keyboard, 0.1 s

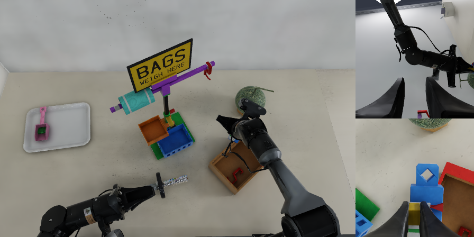R 201 863 371, 2 91 41, 88 18 -44, 12. L -72 690 126, 95 -7 30, 4 99 11, 23. Camera 1046, 0 90 43, 100 0 0

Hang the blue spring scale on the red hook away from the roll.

R> a4 r7 w2 i3 q2 l1 x12
